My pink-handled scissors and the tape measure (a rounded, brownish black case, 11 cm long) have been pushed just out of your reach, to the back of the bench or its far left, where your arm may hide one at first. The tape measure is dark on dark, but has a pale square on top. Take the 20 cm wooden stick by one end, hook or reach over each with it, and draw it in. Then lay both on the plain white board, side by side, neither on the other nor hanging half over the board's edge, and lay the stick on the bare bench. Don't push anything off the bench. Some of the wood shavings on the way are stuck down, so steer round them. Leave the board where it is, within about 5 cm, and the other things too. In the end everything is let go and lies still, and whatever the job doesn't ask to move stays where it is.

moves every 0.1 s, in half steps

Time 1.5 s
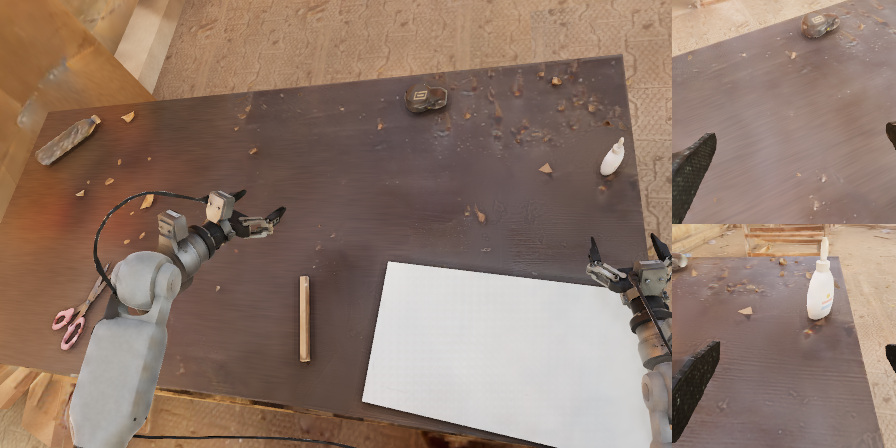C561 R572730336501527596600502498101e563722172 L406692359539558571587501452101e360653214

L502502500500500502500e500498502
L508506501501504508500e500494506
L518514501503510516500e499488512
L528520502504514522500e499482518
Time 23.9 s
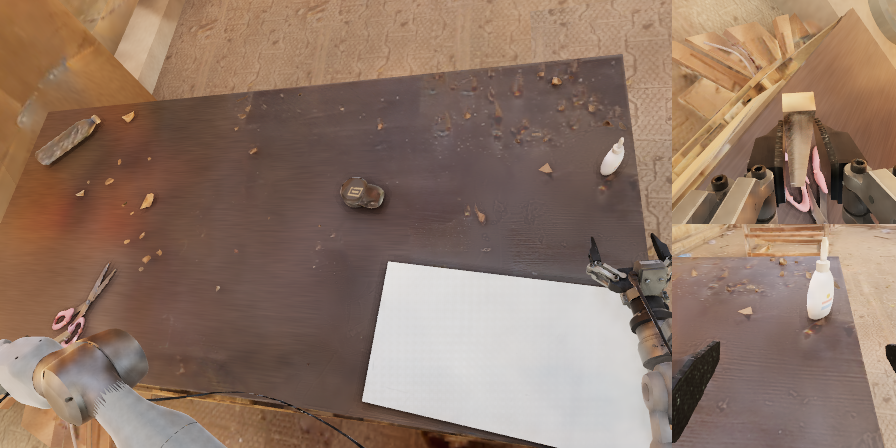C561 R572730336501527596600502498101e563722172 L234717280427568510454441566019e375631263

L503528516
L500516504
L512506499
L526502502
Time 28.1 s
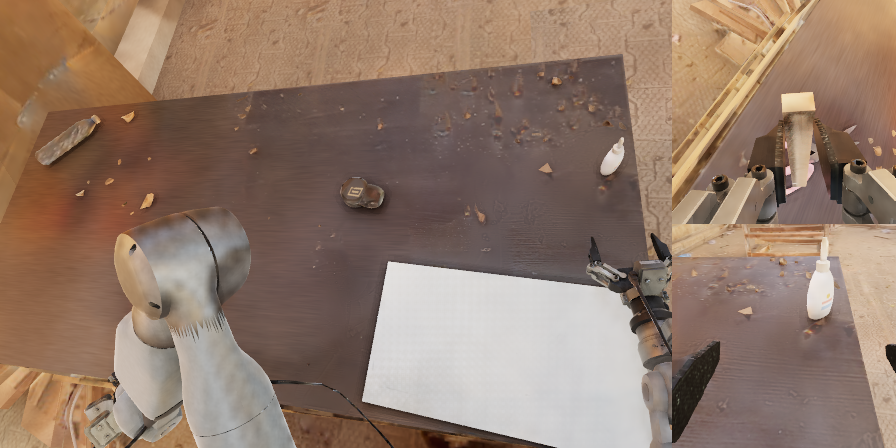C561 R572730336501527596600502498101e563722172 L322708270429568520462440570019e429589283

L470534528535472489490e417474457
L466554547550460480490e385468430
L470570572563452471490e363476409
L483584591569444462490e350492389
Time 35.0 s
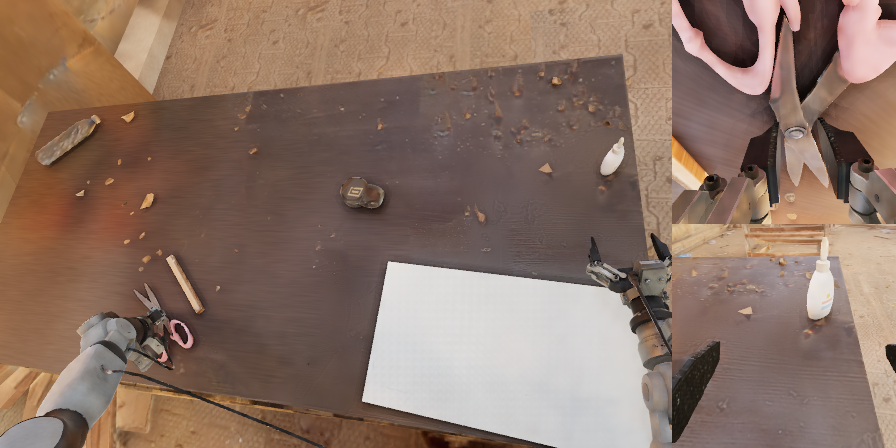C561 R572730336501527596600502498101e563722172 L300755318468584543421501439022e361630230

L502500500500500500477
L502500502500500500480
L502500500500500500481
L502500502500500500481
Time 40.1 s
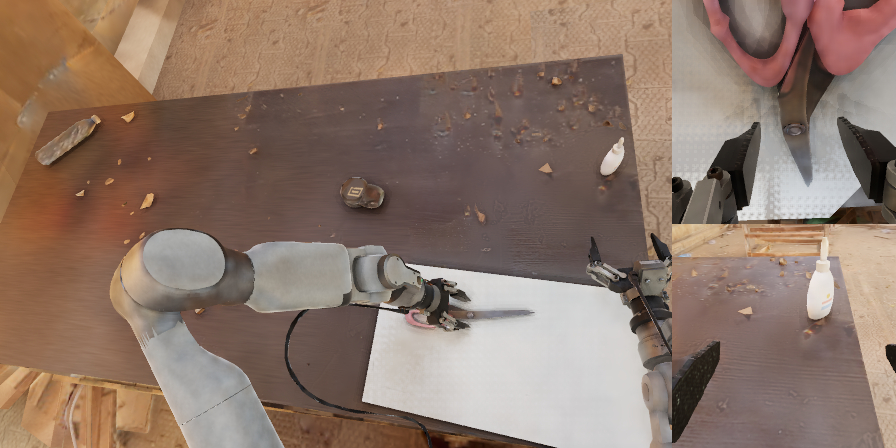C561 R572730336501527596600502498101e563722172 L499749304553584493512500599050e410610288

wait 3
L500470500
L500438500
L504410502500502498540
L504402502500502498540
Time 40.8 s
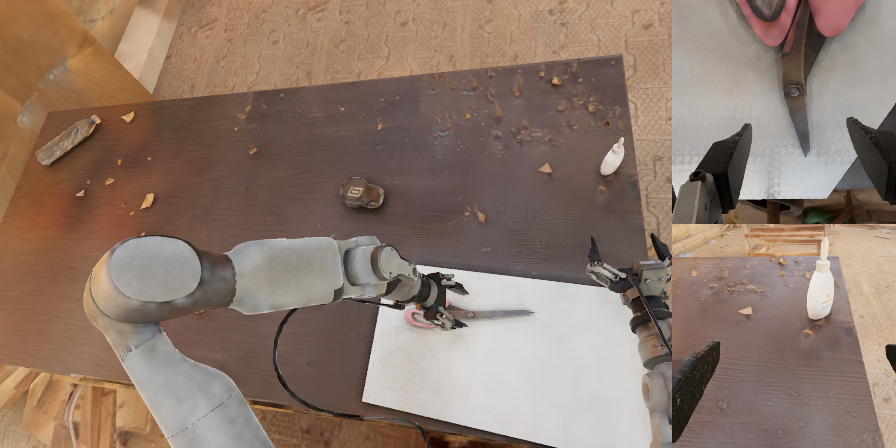C561 R572730336501527596600502498101e563722172 L498737304553584492511502599070e407603283

L504438504502500500540
L504478502502500500521
L500498496500500500510
hold
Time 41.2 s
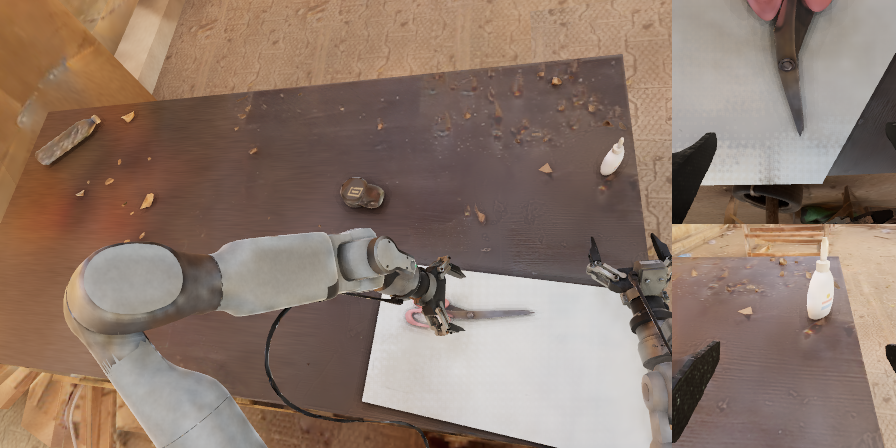C561 R572730336501527596600502498101e563722172 L499732305553584493511501599100e406599280

hold
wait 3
L503498506502498498500e500500500
L516494527504492494500e500504502
L532486555507482491500e502510506
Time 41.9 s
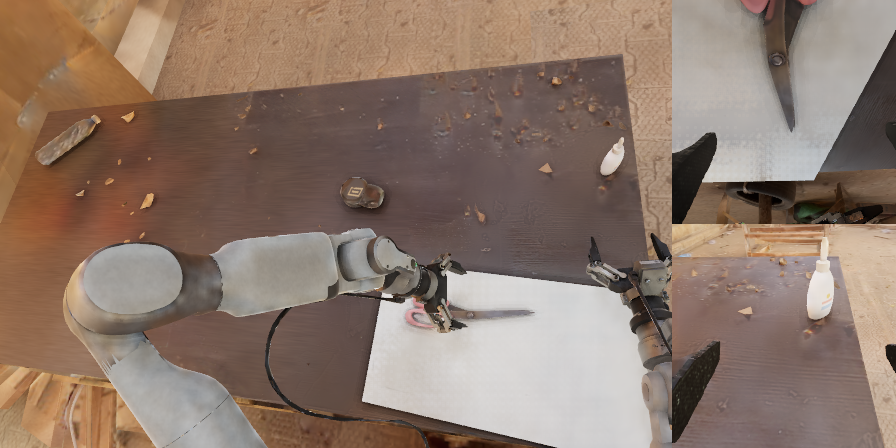C561 R572730336501527596600502498101e563722172 L501731308556583498506499600100e406600280

L543478590509472485500e501516510
L547470616514464481500e503520512
L545462642516456479500e503524514
L535454657516450477500e503528516
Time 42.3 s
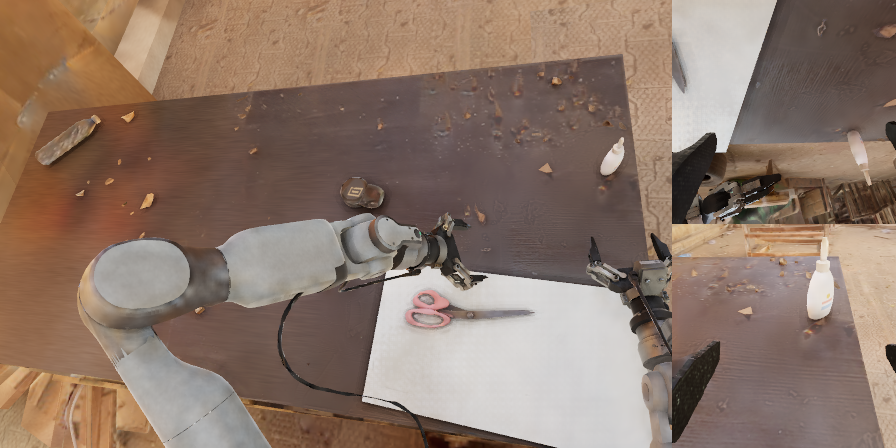C561 R572730336501527596600502498101e563722172 L509724334563574523476490597100e406604283

L518450676516442475500e503532518
L493450684514434477500e505536518
L465452684510428479500e505538518
L438458674508426479500e505538518
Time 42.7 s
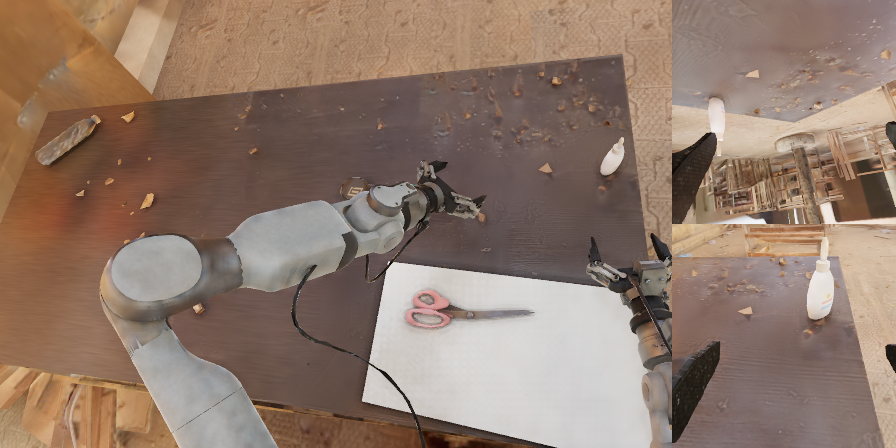C561 R572730336501527596600502498101e563722172 L505714372553561560430491571100e406611286

L409470659504422480500e505540516
L385488635499420484500e505542516
L371504606493420485500e505544516
L364522571487422487500e503544514
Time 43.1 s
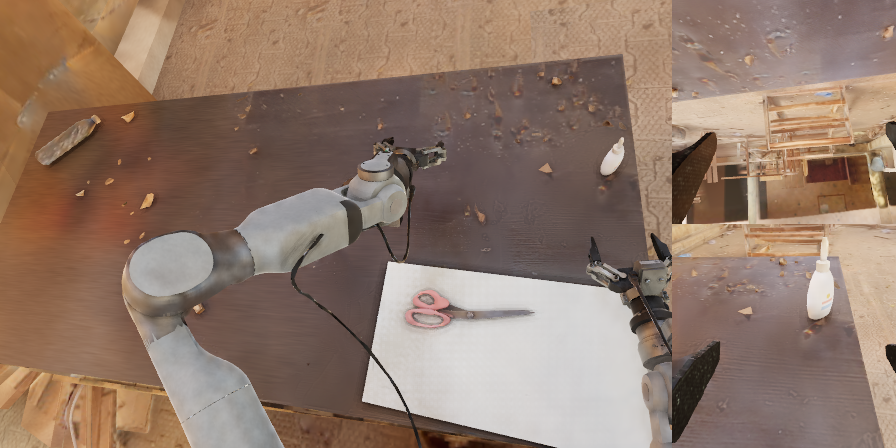C561 R572730336501527596600502498101e563722172 L478713397516559579402501519100e407618289

L364536539483424489500e503542512
L371548510479428490500e503540510
L385554483475434492500e503538510
L405554464475442492500e503534508
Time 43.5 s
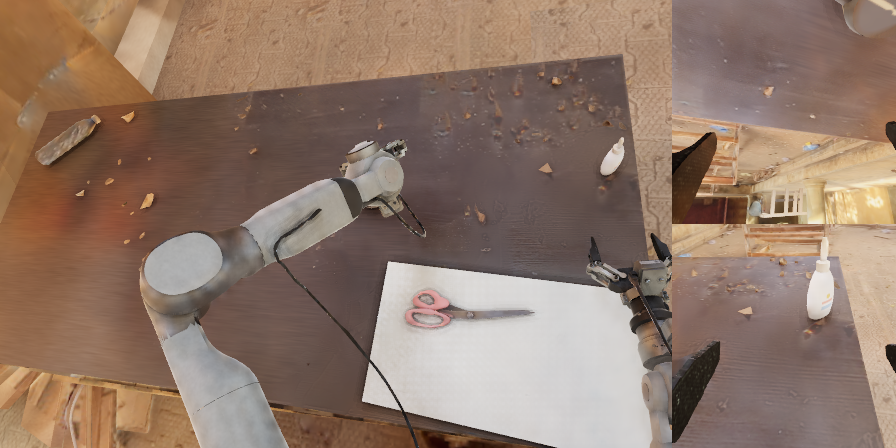C561 R572730336501527596600502498101e563722172 L452723395482572566406506467100e407626291

L426550454475450492500e503530506
L442546449476458494500e503528506
L459536457480466494500e504522504
L475526464484476495500e504518504
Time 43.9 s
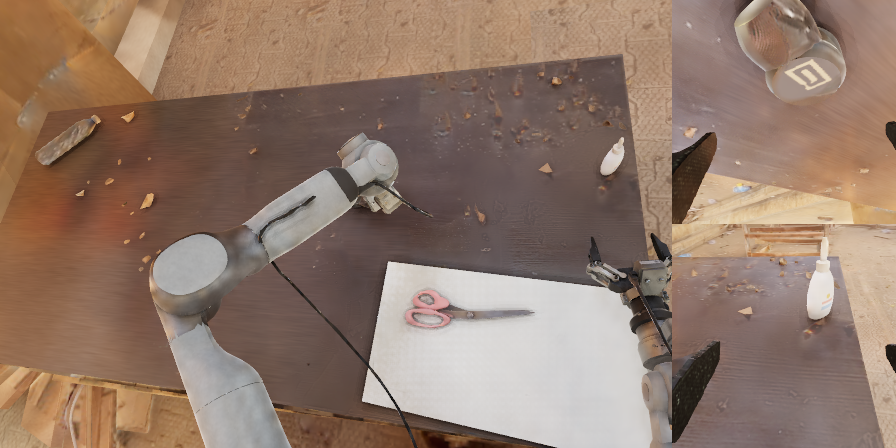C561 R572730336501527596600502498101e563722172 L440732385469583546419502442100e407630292

L488514481492486497500e502512502
L497506494498494500500e502506502
hold
hold
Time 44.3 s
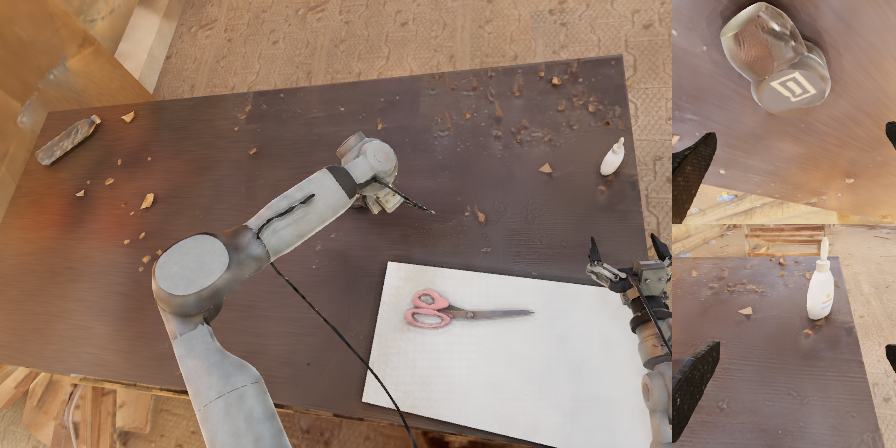C561 R572730336501527596600502498101e563722172 L439733383467584543421501438100e407632292

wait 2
L493526511
L486550521
L478562520498502500500
L478560518
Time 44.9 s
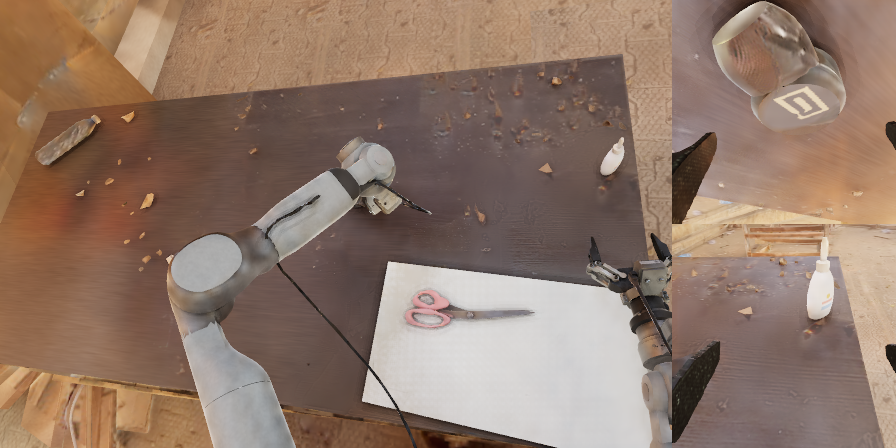C561 R572730336501527596600502498101e563722172 L437742387468584543421501439100e410637293

L483552515
L489550507
L494538503
L496530500
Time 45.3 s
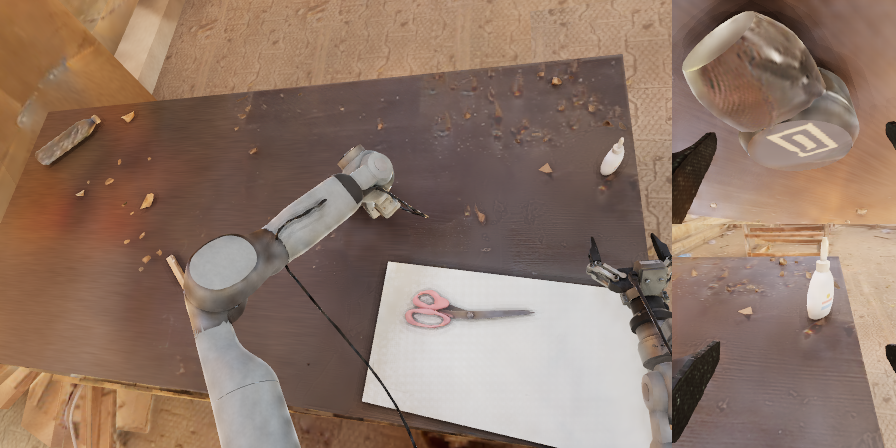C561 R572730336501527596600502498101e563722172 L436751388468585543421501439100e412641294

L498516500500500502460
L498506500500500502460
L498500502500500500460
L498500500500500500460
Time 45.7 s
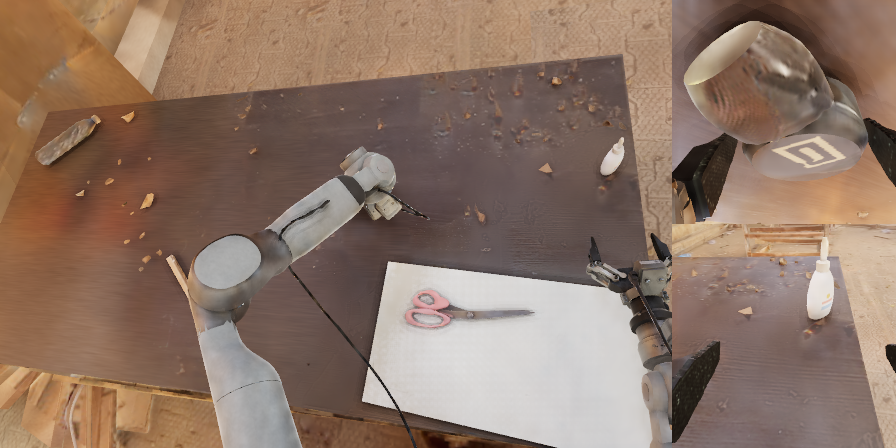C561 R572730336501527596600502498101e563722172 L436752388468584543421501439078e412642294

L498500500500500500460
L498500500500500500460
L500468496
L502436494
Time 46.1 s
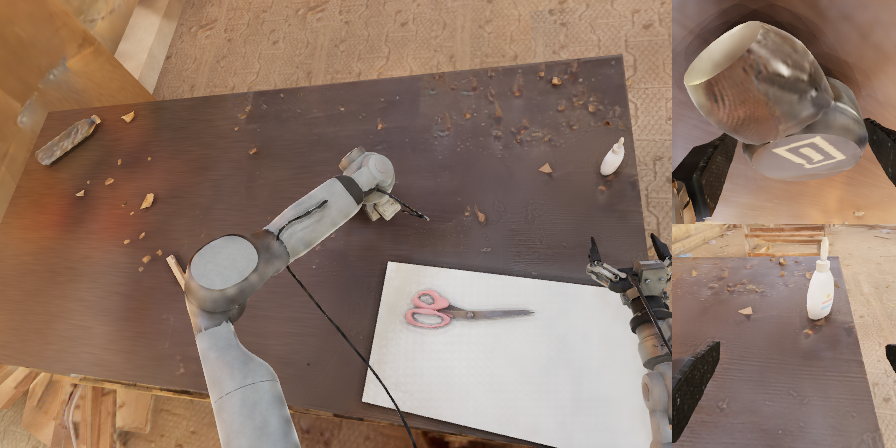C561 R572730336501527596600502498101e563722172 L435749387467585542421500438078e411640294

L517408489
L530400478
L525438484e489456491
L514474499e498478498
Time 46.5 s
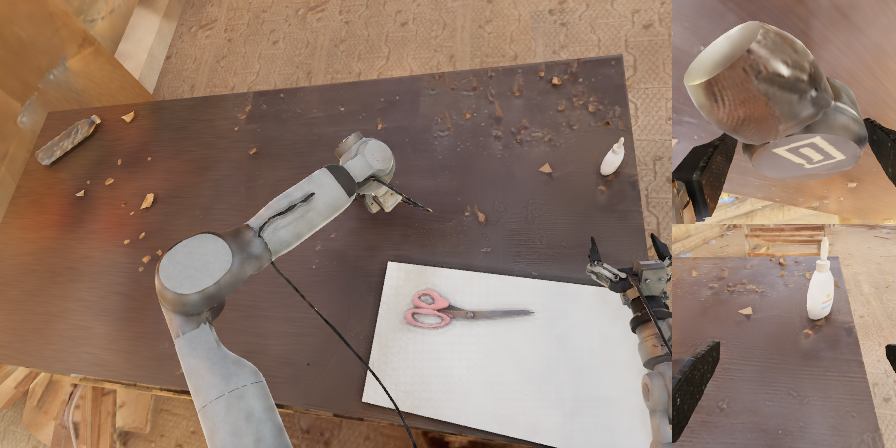C561 R572730336501527596600502498101e563722172 L438735384468585542421501438078e408632292

L498496500
hold
L502496502
L502496502
L502496502
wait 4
L508498503502506500490e498498500
L532494505506520502490e498492498
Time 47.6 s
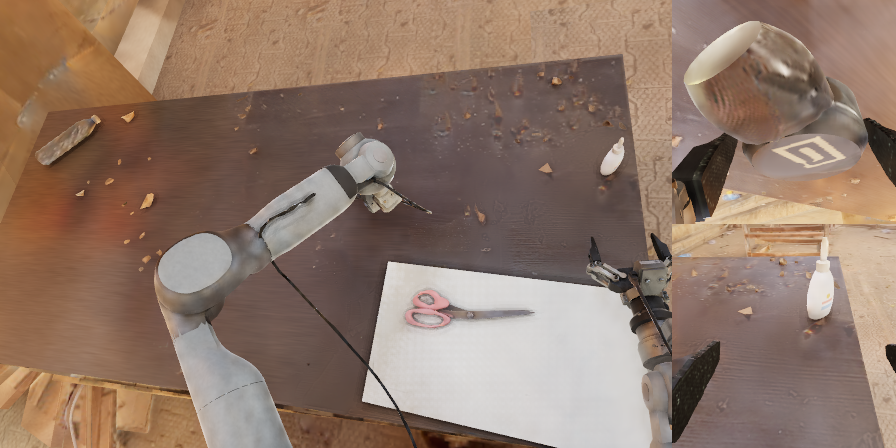C561 R572730336501527596600502498101e563722172 L440734385469583545419501442078e408631292

L564490501507540507490e498486498
L601490490509560509490e498480496
L637492469509574509490e497474494
L664496433507586509490e495470494
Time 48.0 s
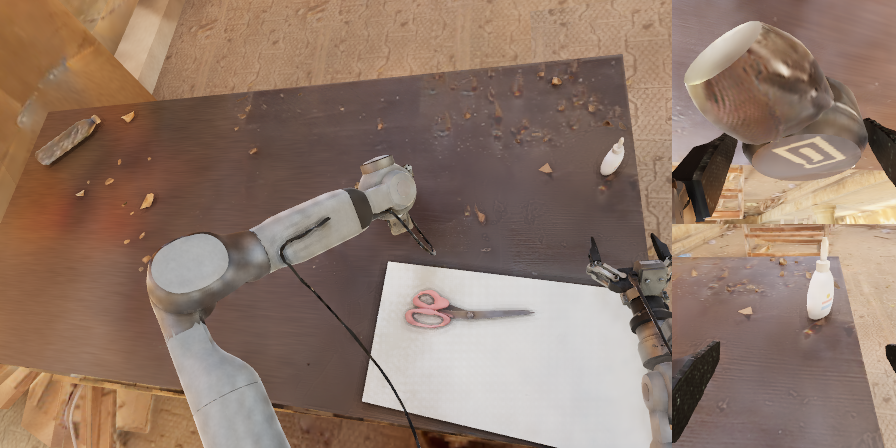C561 R572730336501527596600502498101e563722172 L463731383489577562401499484078e408627291

L682502388505596506490e495466492
L684510336500602506490e493464489
L666520289493602507490e493464487
L640522255489600507490e495466488
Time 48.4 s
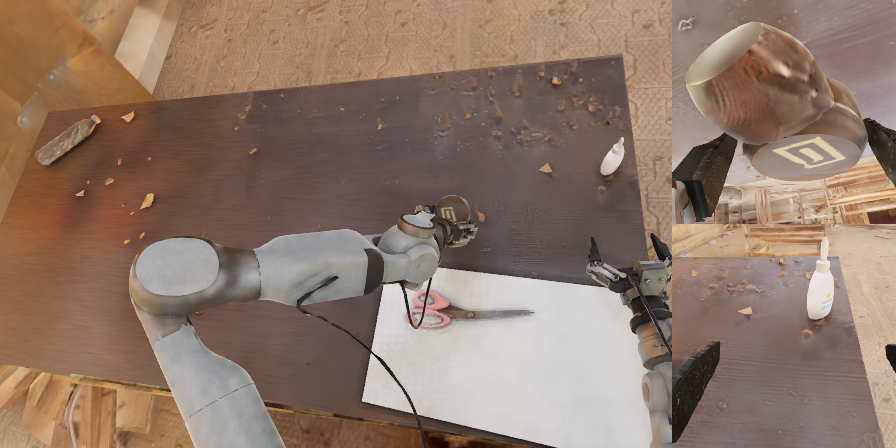C561 R572730336501527596600502498101e563722172 L500732350531577556417494555078e407620289

L606520234487596509490e495468488
L568516231485586509490e495470488
L535512248485574507490e495474488
L507506286486562505490e495478490
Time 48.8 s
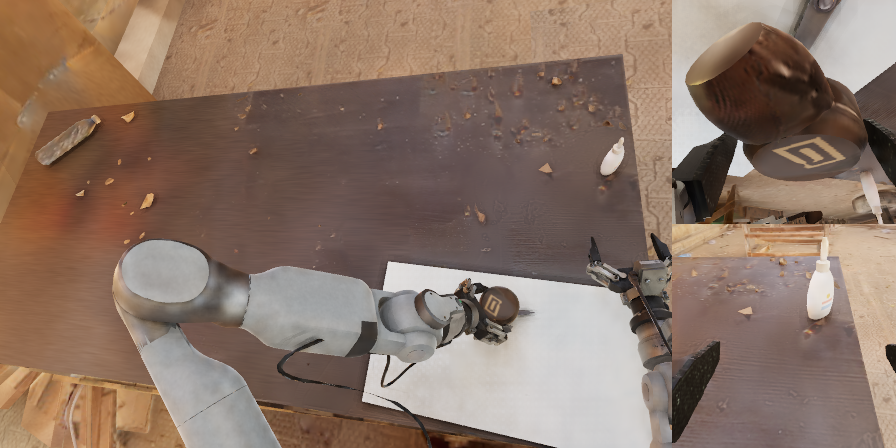C561 R572730336501527596600502498101e563722172 L514735298552583523463497593078e406614287

L493502337488546505490e495482492
L490500405494526503490e496490496
L493500459498508502490e498498498
L497502490
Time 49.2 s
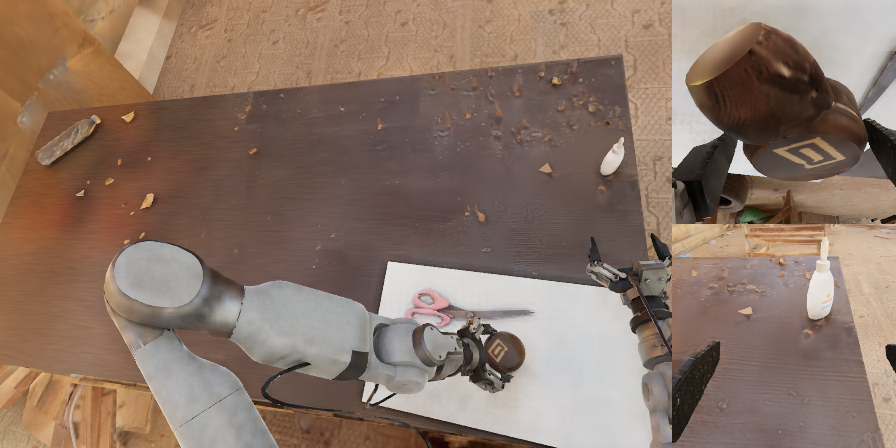C561 R572730336501527596600502498101e563722172 L513734281553584511479500598078e405612286

hold
hold
L498502498
L498502498
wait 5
L500520500
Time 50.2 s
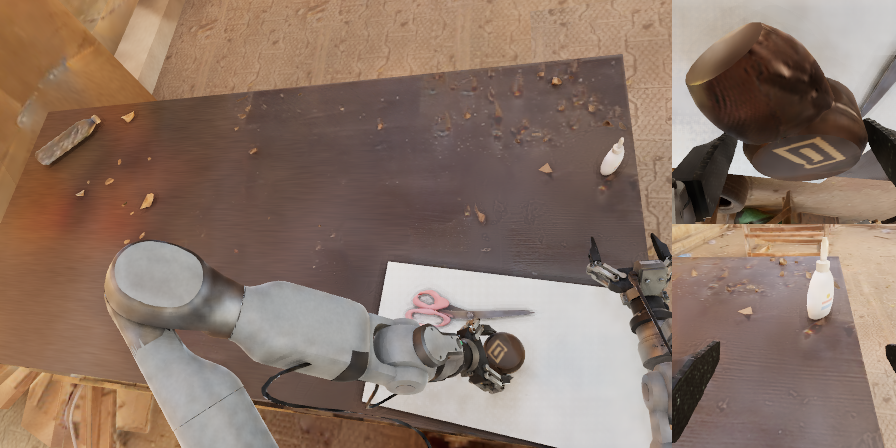C561 R572730336501527596600502498101e563722172 L513735281553584511479500598078e406613287

L500540500
L498550498
L498550500
L498542500
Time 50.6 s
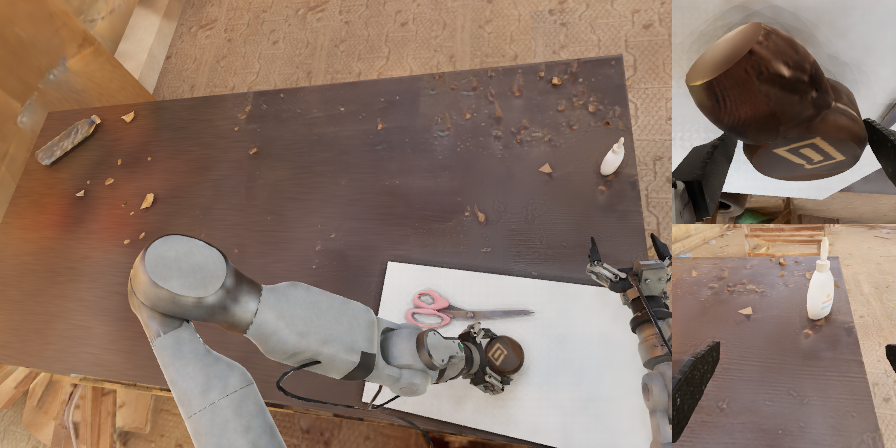C561 R572730336501527596600502498101e563722172 L513744281553584511479500598078e409618290

L498534500
L500518500500500500524
L500506500500500500524
L500502502500502500520
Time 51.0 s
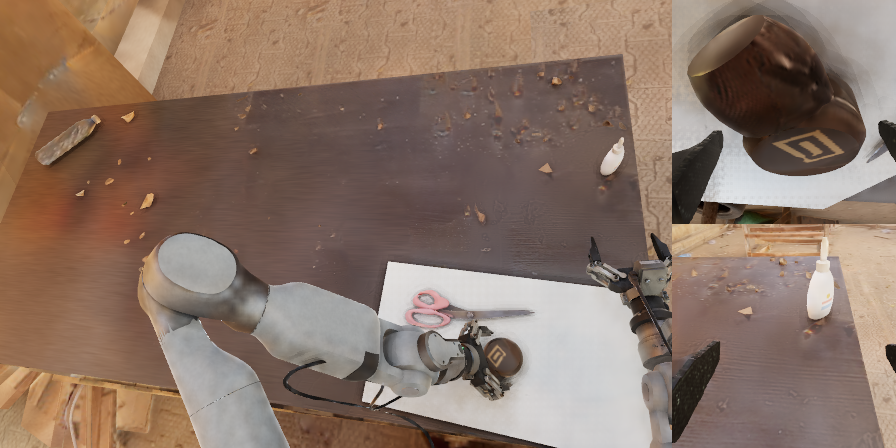C561 R572730336501527596600502498101e563722172 L513747281553584511479501598097e410621291

L500502502500502500507
hold
hold
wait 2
L498470500
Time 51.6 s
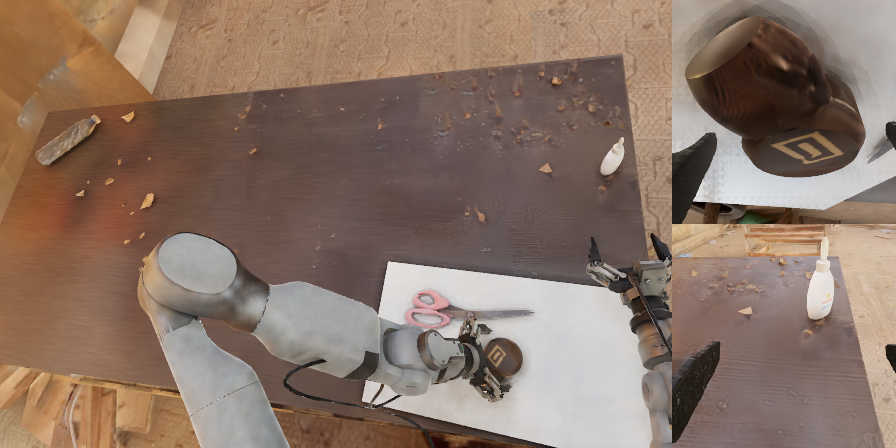C561 R572730336501527596600502498101e563722172 L512746281552584511479501598100e409620290

L496440500
L490416495
L483410493
L477406492
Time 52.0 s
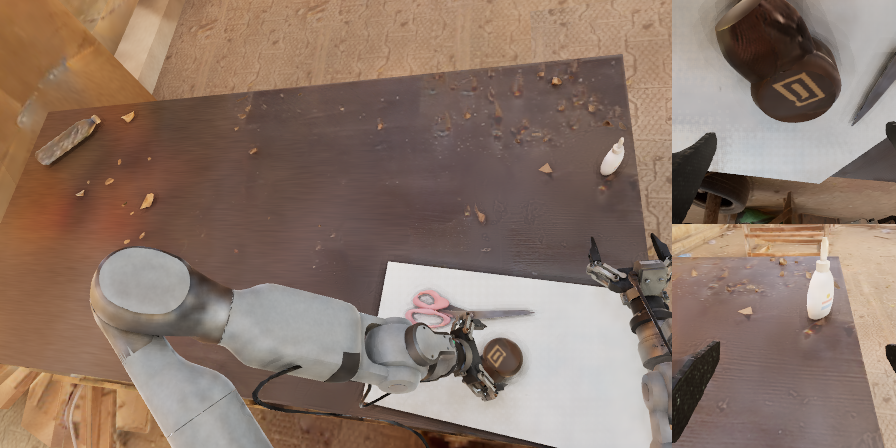C561 R572730336501527596600502498101e563722172 L509731280552585510479501598100e401609282

L474406494
L474404494
L472404494
L486442497
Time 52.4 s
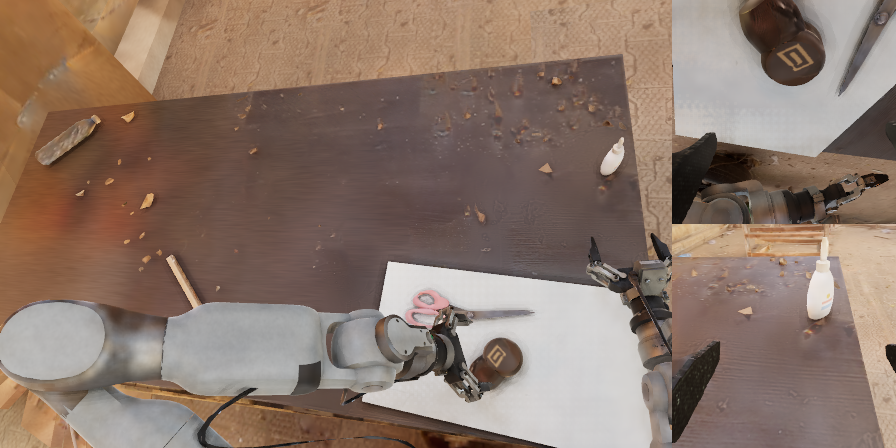C561 R572730336501527596600502498101e563722172 L504714279552585510479501598100e389600268

L498478500e493486483
L500498496
L500500496
L500502496
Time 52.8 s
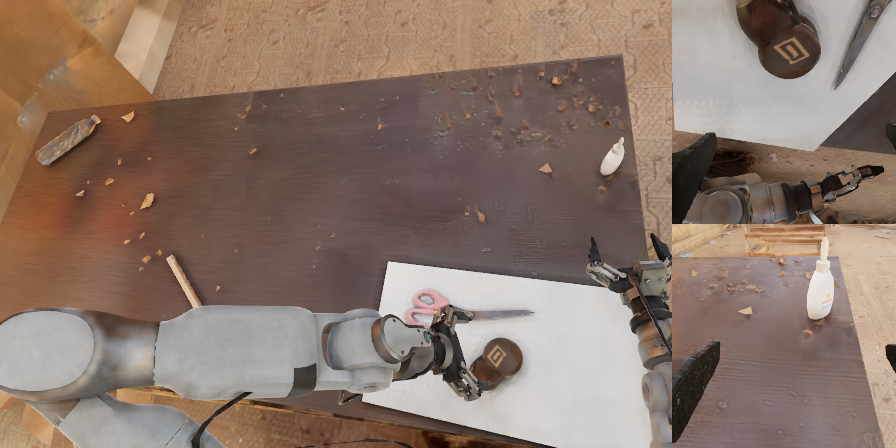C561 R572730336501527596600502498101e563722172 L504712280553584511479500598100e389599266

hold
hold
hold
hold
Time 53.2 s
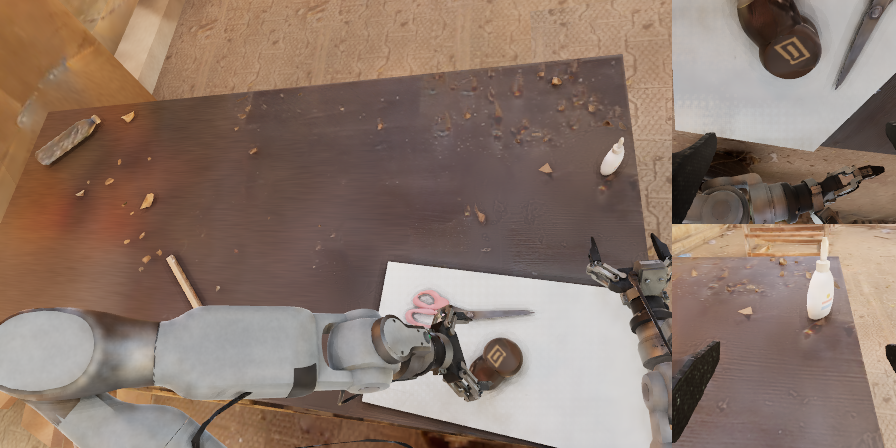C561 R572730336501527596600502498101e563722172 L504712279553584511479500598100e389599266

hold
hold
hold
hold
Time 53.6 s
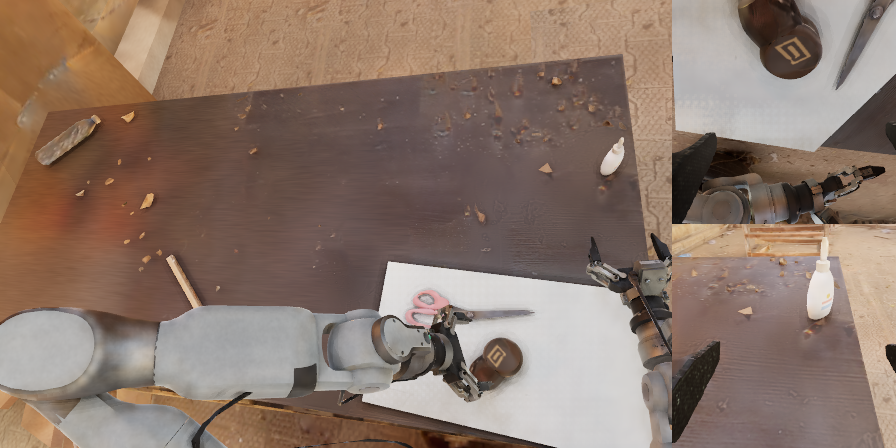C561 R572730336501527596600502498101e563722172 L504712279553584511479501598100e389599266

hold
hold
hold
hold
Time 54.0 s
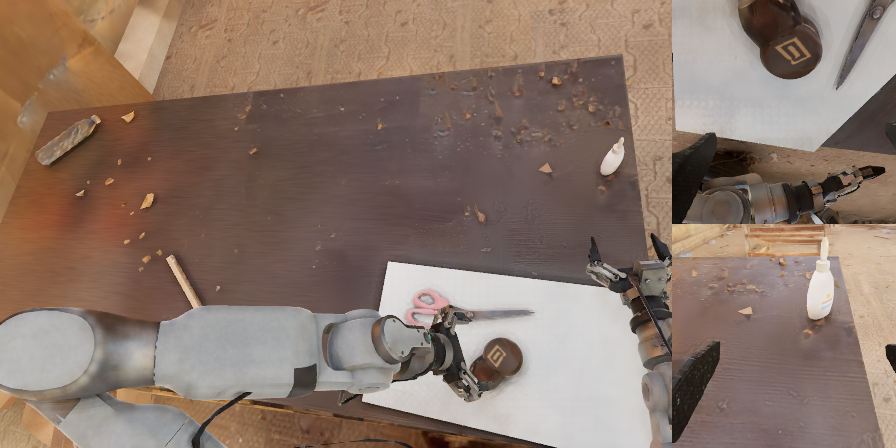C561 R572730336501527596600502498101e563722172 L504712279553584511479501598100e389599266

done
